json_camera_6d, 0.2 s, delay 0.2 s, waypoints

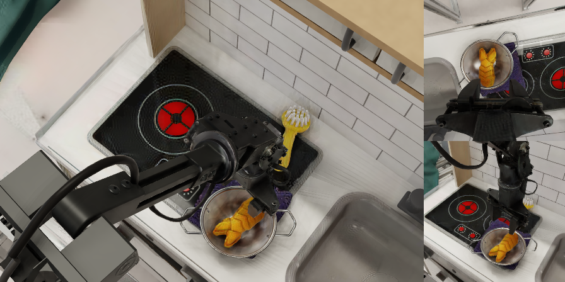R 39 61 824, -1 39 92, -66 -70 29, 44. Camera 878, 0 -37 -93
{"arm": {"position": [0.039, 0.061, 0.824], "rotation": [-0.753, 0.604, -0.261, -0.658, -0.695, 0.288], "gripper": 0.044}}

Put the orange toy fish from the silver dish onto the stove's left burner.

{"arm": {"position": [0.043, 0.071, 0.822], "rotation": [-0.751, 0.611, -0.250, -0.660, -0.696, 0.283], "gripper": 0.043}}
